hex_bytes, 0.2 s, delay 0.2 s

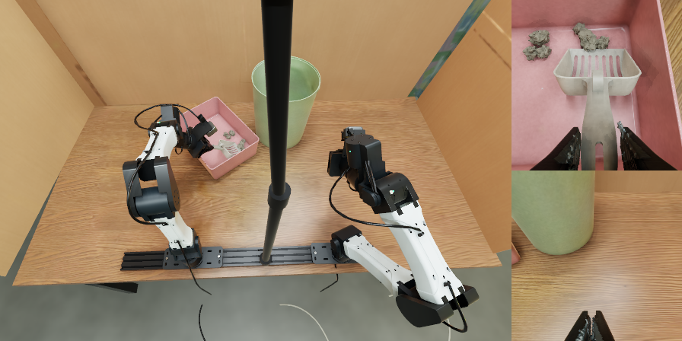R 245 599 419, -3 57 82, 100 1 3, 0. L -175 761 568, 53 75 39, 58 1 -81, 21. Camera 909, 0 86 52, 100 0 0

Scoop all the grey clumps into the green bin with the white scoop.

800800800800800800FF288E8028787F28067FDFFF
